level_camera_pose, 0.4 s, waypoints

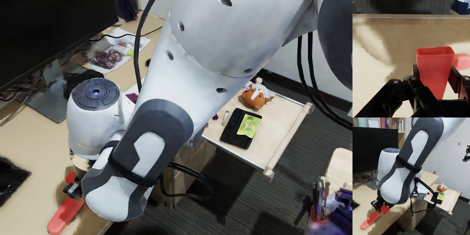R -199 655 364, -23 97 8, -54 -6 -84, 43. Camera 763, 0 75 67, 100 0 0
R450664341477597508446494416043

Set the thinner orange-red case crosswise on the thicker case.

R435676335475597508459497409004
